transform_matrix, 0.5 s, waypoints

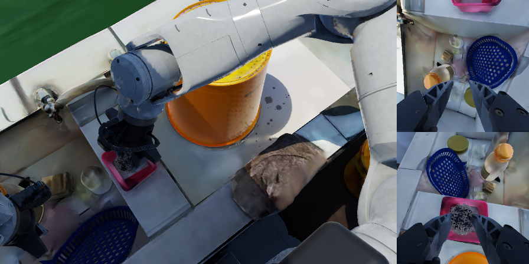R 382 25 72, -5 43 -90, 99 13 1, 39. L 369 239 109, 19 4 -98, -97 -17 -19, 31. Camera 118 30 725, 32 -23 -92, -60 -80 0
right matrix: -0.118 0.992 -0.051 0.382 0.894 0.129 0.430 0.025 0.433 0.005 -0.901 0.072; gripper: 0.039
left matrix: 0.176 -0.966 0.191 0.369 -0.984 -0.171 0.041 0.239 -0.007 -0.195 -0.981 0.109; gripper: 0.031

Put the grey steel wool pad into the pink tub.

right matrix: -0.118 0.992 -0.054 0.380 0.895 0.130 0.426 0.024 0.430 0.002 -0.903 0.033; gripper: 0.000
left matrix: 0.177 -0.966 0.191 0.369 -0.984 -0.172 0.043 0.239 -0.009 -0.195 -0.981 0.109; gripper: 0.032
